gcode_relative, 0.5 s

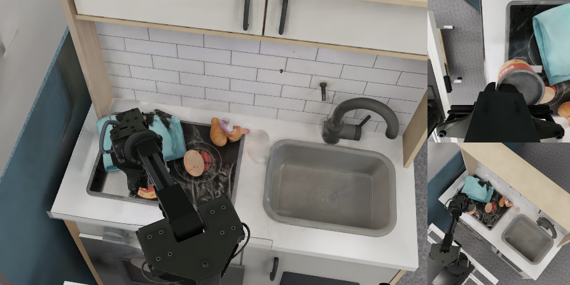R 217 132 179, -2 0 -100, 100 -4 -2, 7. Camera -196 -37 951, 54 7 -84, 12 -99 0

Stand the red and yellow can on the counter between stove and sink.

G91 G1 X8.1 Y-55.7 Z-3.0 A-0.4 B-0.2 C0.2 S0.0
